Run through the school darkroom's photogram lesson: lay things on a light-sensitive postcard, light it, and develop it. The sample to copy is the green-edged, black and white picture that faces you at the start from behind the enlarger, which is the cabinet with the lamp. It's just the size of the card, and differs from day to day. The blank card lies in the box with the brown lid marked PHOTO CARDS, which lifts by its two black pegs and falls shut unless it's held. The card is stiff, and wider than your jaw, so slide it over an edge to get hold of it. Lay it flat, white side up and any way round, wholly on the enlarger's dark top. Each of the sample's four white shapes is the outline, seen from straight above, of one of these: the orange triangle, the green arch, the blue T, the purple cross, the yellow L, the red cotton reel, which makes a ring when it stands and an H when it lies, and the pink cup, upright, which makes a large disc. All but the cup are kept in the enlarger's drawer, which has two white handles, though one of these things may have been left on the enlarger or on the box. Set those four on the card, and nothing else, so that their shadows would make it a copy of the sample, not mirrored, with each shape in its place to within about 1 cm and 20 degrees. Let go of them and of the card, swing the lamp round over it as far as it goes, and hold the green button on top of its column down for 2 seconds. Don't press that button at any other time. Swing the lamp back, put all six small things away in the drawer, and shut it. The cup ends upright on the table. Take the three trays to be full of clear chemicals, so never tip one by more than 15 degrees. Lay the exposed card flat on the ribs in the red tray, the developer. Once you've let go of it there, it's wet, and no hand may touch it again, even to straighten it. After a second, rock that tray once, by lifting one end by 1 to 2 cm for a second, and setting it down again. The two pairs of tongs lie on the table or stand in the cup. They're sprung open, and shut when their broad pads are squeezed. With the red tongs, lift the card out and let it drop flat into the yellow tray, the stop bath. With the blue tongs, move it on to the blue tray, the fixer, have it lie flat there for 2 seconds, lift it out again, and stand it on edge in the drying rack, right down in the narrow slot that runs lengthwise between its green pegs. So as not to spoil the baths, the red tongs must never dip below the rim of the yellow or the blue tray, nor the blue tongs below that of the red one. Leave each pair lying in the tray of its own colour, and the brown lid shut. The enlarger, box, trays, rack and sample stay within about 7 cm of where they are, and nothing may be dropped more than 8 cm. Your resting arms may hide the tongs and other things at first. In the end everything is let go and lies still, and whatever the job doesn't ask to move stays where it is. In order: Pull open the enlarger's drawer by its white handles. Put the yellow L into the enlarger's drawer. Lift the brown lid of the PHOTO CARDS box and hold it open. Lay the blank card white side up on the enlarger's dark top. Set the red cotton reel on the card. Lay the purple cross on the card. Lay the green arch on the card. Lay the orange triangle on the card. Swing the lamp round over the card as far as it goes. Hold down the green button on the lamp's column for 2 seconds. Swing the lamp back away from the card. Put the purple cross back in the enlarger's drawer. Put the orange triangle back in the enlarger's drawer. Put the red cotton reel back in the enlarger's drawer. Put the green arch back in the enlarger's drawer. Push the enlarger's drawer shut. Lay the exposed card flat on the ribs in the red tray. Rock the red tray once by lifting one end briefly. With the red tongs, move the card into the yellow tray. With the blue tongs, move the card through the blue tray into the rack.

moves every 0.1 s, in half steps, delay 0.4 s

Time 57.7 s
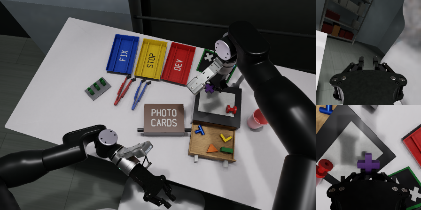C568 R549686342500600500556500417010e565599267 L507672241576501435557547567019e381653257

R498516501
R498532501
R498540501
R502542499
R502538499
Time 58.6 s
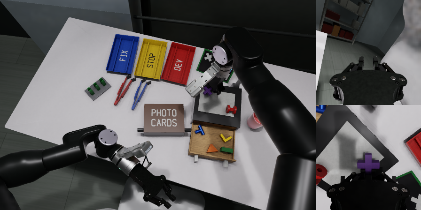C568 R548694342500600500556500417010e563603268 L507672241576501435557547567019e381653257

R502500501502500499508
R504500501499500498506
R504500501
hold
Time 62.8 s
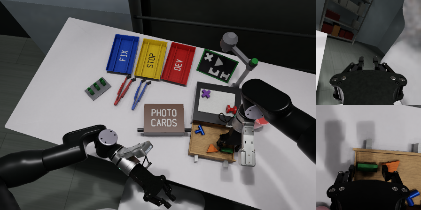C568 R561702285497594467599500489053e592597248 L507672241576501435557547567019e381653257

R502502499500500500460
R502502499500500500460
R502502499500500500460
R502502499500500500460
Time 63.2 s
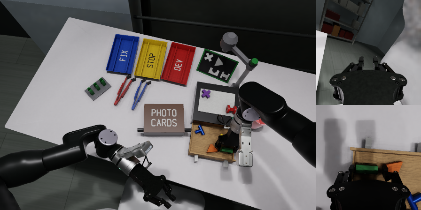C568 R561705285497594466599500489048e591600249 L507672241576501435557547567019e381653257

R502502499500500500460
hold
hold
hold
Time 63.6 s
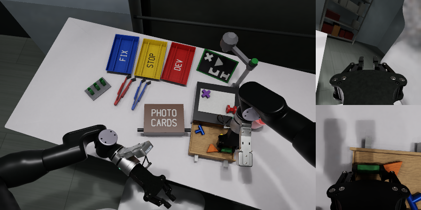C568 R561705285496594467599500489041e592599249 L507672241576501435557547567019e381653257

hold
R502472499
R502442499
R501424520515500496490
R497422536531502493490
R491434550546502494490
R488450561554502492490
R481464559554502493490
R480472557556502493490
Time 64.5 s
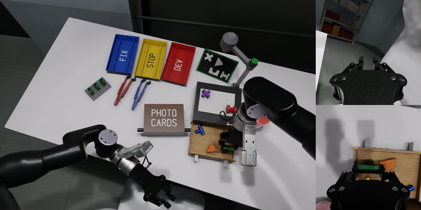C568 R561695287497596472599500488041e593593245 L507672241576501435557547567019e381653257

R480482555556502493490
R479490553554502493490
R478500549552502494490
R480506549552502494490e508544498
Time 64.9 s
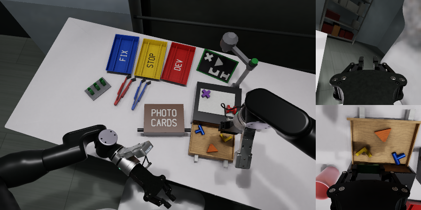C568 R559687300504599511599498485041e599589236 L507672241576501435557547567019e381653257

R481518543548500493490e503554510
R481530538544502494490
R483530528532502495490
R487530514520500497490
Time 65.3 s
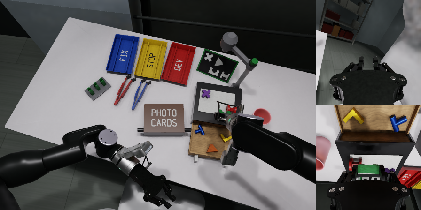C568 R556684314510585551598498482041e602593232 L507672241576501435557547567019e381653257

R496514507510500497490
R499510498
hold
hold
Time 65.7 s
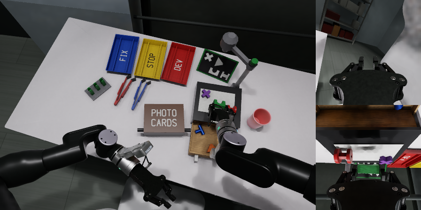C568 R553687323514566574598500481041e602602235 L507672241576501435557547567019e381653257

R501514498
R500528494
R500534494
R499532496
R498520501
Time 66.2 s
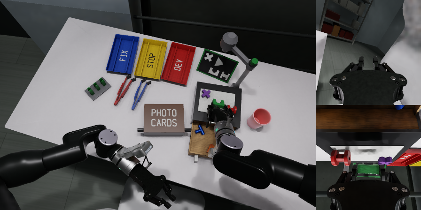C568 R553689323514564575598500481041e601604236 L507672241576501435557547567019e381653257

R498508499
R498502499500500500514
R498502499500500500509
R498502499500500500507
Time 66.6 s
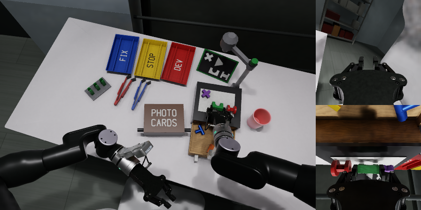C568 R554694323515564575598500481041e600606238 L507672241576501435557547567019e381653257

hold
hold
hold
hold
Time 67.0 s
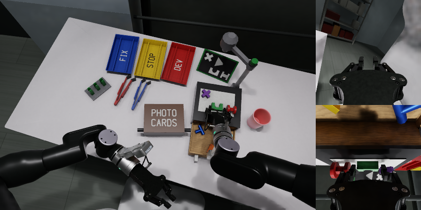C568 R553695323515564575598500481049e600607238 L507672241576501435557547567019e381653257

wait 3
R500502500
R500506500
R500506500500500500460
R502504499500500500460
R500500500500500500460
R502500499500500500460
R500500500500500500460
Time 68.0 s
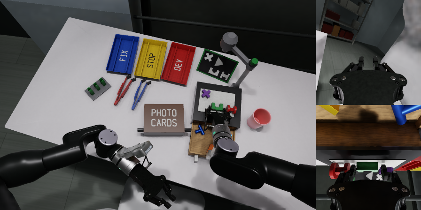C568 R553695323515564575598500481045e600607238 L507672241576501435557547567019e381653257

R498500494
R497500490
R498500492
R501500496
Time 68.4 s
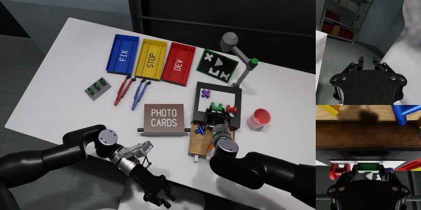C568 R553695323515564575598500481041e600607238 L507672241576501435557547567019e381653257

R501500498500500500514
R502500499500500500509
R504500499500502500508
hold
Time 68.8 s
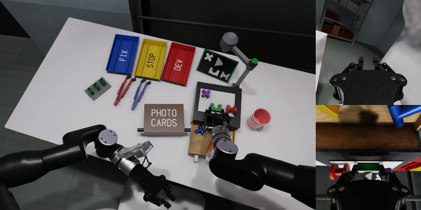C568 R552695322515564576598500481041e600607238 L507672241576501435557547567019e381653257

hold
hold
hold
hold
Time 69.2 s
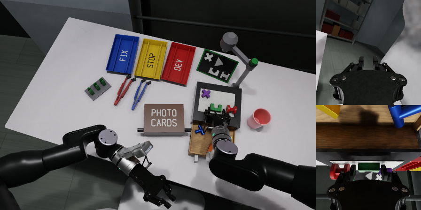C568 R553695321515564576598499481049e600607238 L507672241576501435557547567019e381653257

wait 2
R498470494
R497440488
R493454469484506509500
R494486448464512514500
R495514437455514517500
R495528435451518520500
R497538430448520521500
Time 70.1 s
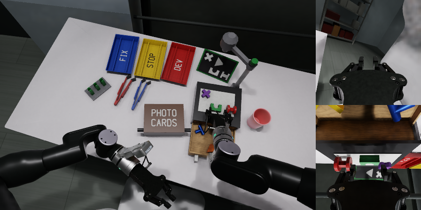C568 R552690318515567573598500479049e601604236 L507672241576501435557547567019e381653257

R499538434449518518500
R499538436451518518500
R497540437451518518500
R499530457464512512500
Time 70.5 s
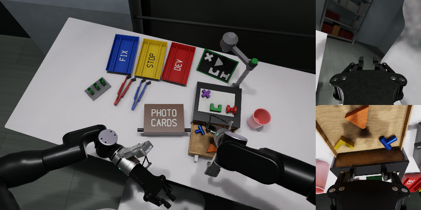C568 R551695303512590543594504467049e602601234 L507672241576501435557547567019e381653257

R501520475477508506500
R499510488490504503500
R499504498
hold
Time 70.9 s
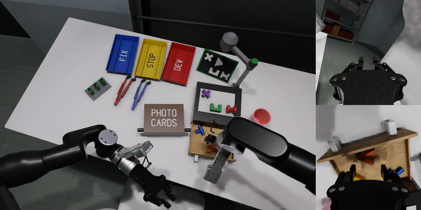C568 R550703288502600507589501454049e602602235 L507672241576501435557547567019e381653257

hold
hold
R499512502
R498524507
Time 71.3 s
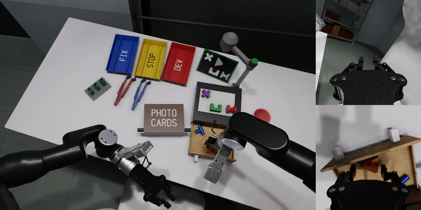C568 R550705286500600500587500451049e601604236 L507672241576501435557547567019e381653257

R499530504
R502532499
R501520498
R501508498
R501502502500500500460
R501502502500500500460
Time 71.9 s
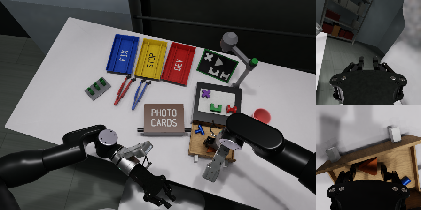C568 R550709287500600501588500452049e600605237 L507672241576501435557547567019e381653257

R500500500500500500462
R500500500500500500465
R500500500500500500465
R500500500500500500465
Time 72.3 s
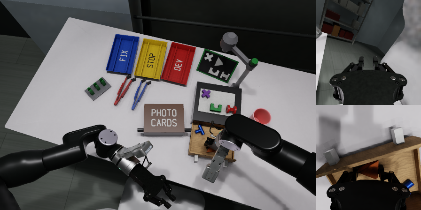C568 R550710287500600500588500452037e600606238 L507672241576501435557547567019e381653257

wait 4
R501468502
R501436502500504500490
R506426529502526499490
R509432549502546499490
R511446561502556499490
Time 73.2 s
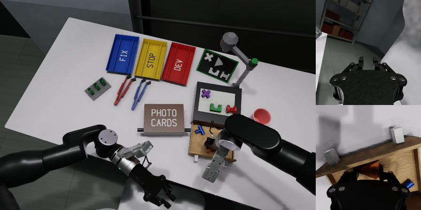C568 R550710286500600500588500452036e600605238 L507672241576501435557547567019e381653257

R507456564502558499490e482472526
R509468564502558499490e477472531
R512470567503558497490
R510476566502560499490
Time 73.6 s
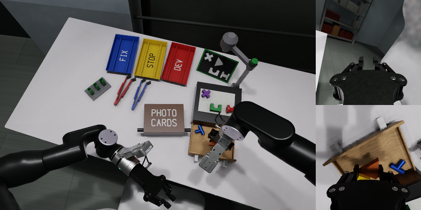C568 R550697291500600499574499433036e600601238 L507672241576501435557547567019e381653257

R507478562500560500490
R508484560500560500490e470488535
R506488561500558500490e466486536
R512488565501558498490
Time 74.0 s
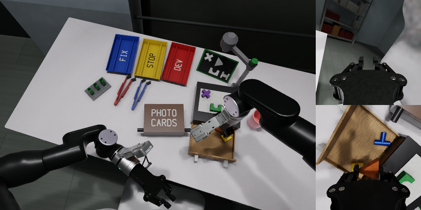C568 R552691304500600500539500408036e596597243 L507672241576501435557547567019e381653257

R509490564502560499490
R505498563502560499490
R504502561500560500490
R503508557501556502490
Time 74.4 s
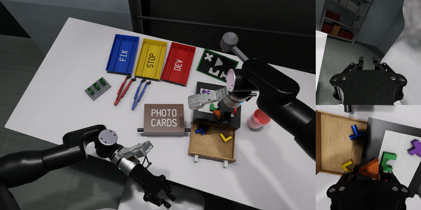C568 R554688315500600499496499400036e590597250 L507672241576501435557547567019e381653257

R505512557501554502490e454514535
R503512541501540502490e460506528
R506508529501526498490
R502502516499514498490
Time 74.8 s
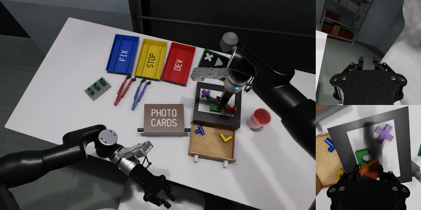C568 R555688328501600500454500411036e583600256 L507672241576501435557547567019e381653257

R497502505
hold
hold
hold
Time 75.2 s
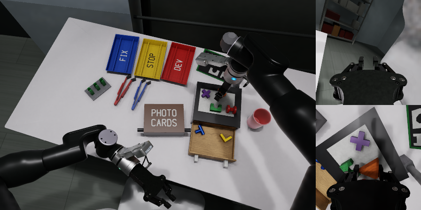C568 R556689335500600500433500426036e577602261 L507672241576501435557547567019e381653257

R501516498
R501532496501498502490
R499538498
R499534498
R500520500
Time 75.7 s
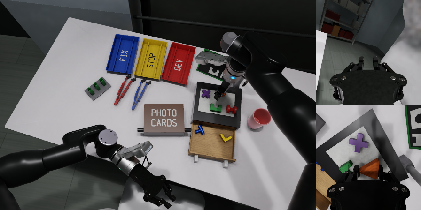C568 R556690336500600500432500427036e576602262 L507672241576501435557547567019e381653257

R498508501
R497500503500500500514
R499500502500500500508
R498500501500500500507
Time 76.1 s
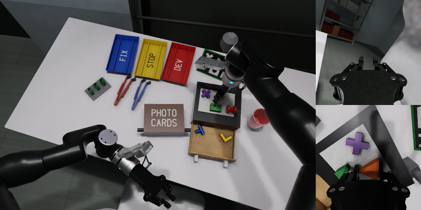C568 R557696335500600500432500426036e576606262 L507672241576501435557547567019e381653257

hold
hold
hold
hold
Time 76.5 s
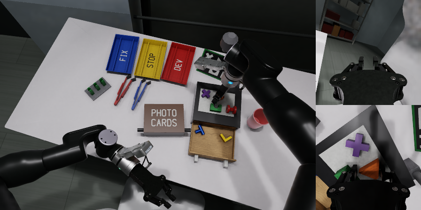C568 R556697335500600500432500426043e575606262 L507672241576501435557547567020e381653257

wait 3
R500472500
R500444500
R508412512507498496513
R514400521511496493513
R519384532516496489509
R525376539519496485500
R530372548524494481500e490416486
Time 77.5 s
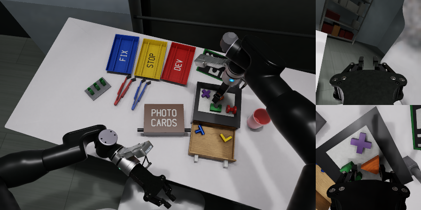C568 R556690335500600499433500426045e576602262 L507672241576501435557547567020e381653257

R532376556527492478500e488420485
R541394567534490472500
R542414576539488469500
R530464558530490475500
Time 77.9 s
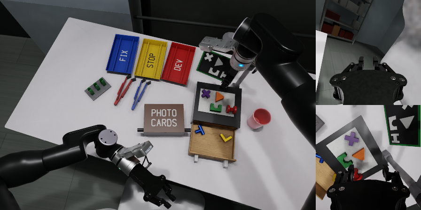C568 R559669341508599510435512425055e577590259 L507672241576501435557547567020e381653257

R522502542522492483500
R511516518511496493500
R505510503
hold
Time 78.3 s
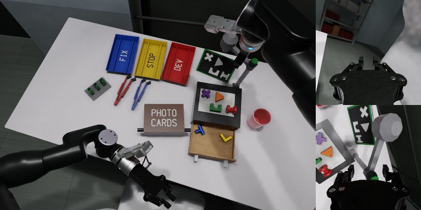C568 R567650354525591534446542427055e576581257 L507672241576501435557547567020e381653257

hold
hold
hold
R507522509
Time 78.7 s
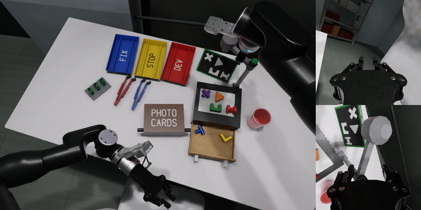C568 R569652358529587541450550429055e578584257 L507672241576501435557547567020e381653257

R511544516
R511564518
R509566518
R492552502498492501500
R475536486498486501500
R467516470500470500500
R470506458500458500500
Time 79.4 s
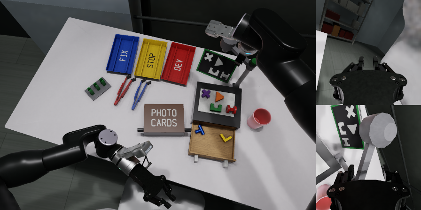C568 R572660361529586541450550430055e578588259 L507672241576501435557547567020e381653257

R479502446498450501500
R492500442498446499500
R507500444498446499500
R517500450498446501500
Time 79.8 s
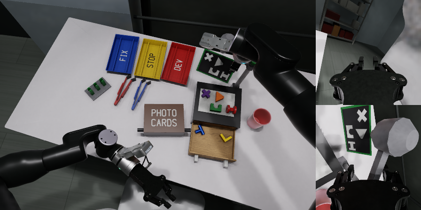C568 R567666358522586545461550423056e582590256 L507672241576501435557547567020e381653257

R528500457500450500500
R533500462500454500500
R528502474498466501500
R524502483498478499500
